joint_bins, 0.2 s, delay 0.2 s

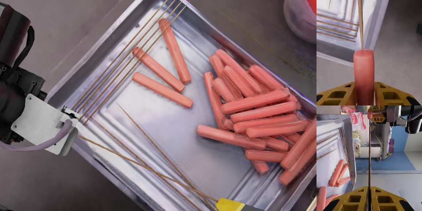R joints -3 56 9 42 -78 -93, 200 -75 382, 25 97 -1, 1 1 100, 1. L joints 5 70 73 -86 3 96, 200 242 386, 12 -4 -99, -99 0 -12, 17. Camera 146 2 1001, 23 11 -97, 43 -90 0

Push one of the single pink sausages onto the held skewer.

128 128 128 128 128 128 0 109 128 128 129 126 109 36
